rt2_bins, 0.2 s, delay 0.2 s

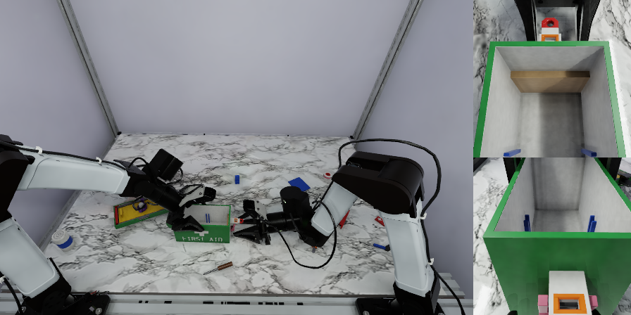R 216 -10 39, 0 96 -26, 100 0 0, 41. L 225 95 75, -1 -70 -71, -100 2 0, 74. Camera -175 -1 643, 76 0 -65, 1 -100 1

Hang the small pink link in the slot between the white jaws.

0 128 128 128 128 128 128 145 129 128 128 127 128 128 167
